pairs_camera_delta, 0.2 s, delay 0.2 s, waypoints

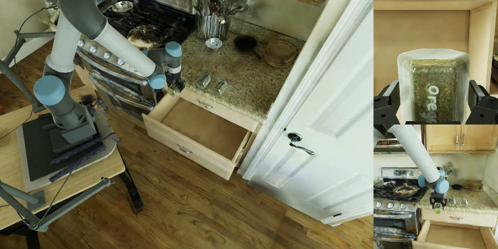R -72 -214 1291, -3 52 85, -85 -47 26, 62. Camera 1017, -1 -53 -84

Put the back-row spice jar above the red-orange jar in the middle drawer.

position x=-9 y=+77 z=+141 rotation rx=+3.4 ry=-4.2 rz=+2.6 grip=-40
